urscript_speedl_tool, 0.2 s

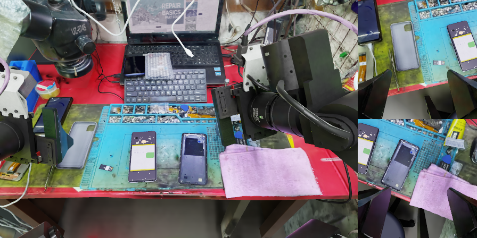R 121 361 311, -27 63 72, 94 0 35, 86. L -268 384 292, 17 51 84, 98 0 -20, 86. Camera 558, 0 75 67, 100 0 0

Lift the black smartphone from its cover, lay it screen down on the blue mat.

halt
